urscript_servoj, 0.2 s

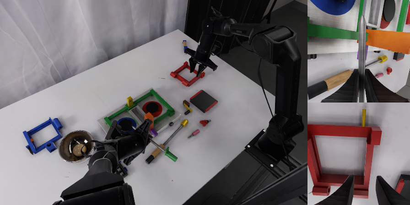R joints -17 123 -93 12 68 69, 415 -328 61, 0 18 -98, -99 -12 -3, 30. L joints -25 96 -40 -83 36 35, 267 53 80, 18 -68 -71, 15 -69 71, 8. Camera 0 227 697, 49 -37 -79, -60 -80 0
servoj([-0.2910, 2.1395, -1.6244, 0.2057, 1.1911, 1.1988]) # right
rq_move(179) # right
servoj([-0.4434, 1.6806, -0.6929, -1.4445, 0.6247, 0.6101]) # left
rq_move(235) # left

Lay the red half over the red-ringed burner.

servoj([-0.2945, 2.1441, -1.6256, 0.2075, 1.2105, 1.1979]) # right
rq_move(178) # right
rq_move(255) # left
